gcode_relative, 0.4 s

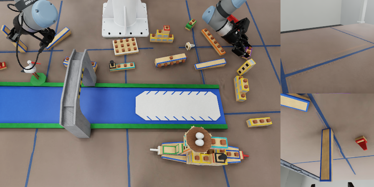R 233 -477 179, -37 -72 -59, 92 -39 -10, 57. L 275 660 28, 47 78 -42, 86 -52 0, 64. Camera 845 -9 791, -42 7 -91, 8 100 5

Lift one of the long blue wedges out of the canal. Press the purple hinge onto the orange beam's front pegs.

T1 G91 G1 X-17.7 Y-19.3 Z-19.5 A2.5 B-3.6 C8.5 S57.4
T2 G91 G1 X-0.1 Y0.1 Z0.2 A0.0 B0.0 C0.0 S24.1
